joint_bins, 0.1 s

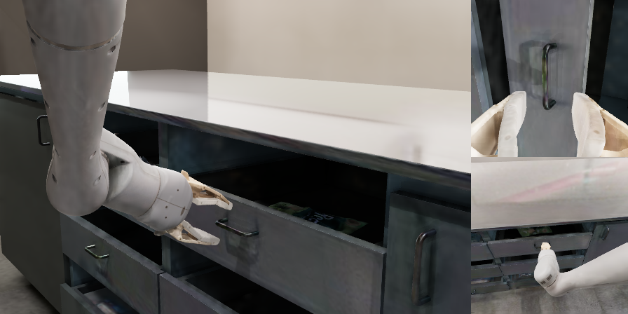R joints -4 22 59 126 -109 57 39, 574 -2 -154, 88 7 -47, 47 3 88, 45. Camera 113 -742 138, 55 81 -21, 83 -56 0

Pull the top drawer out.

130 132 127 126 126 131 128 72
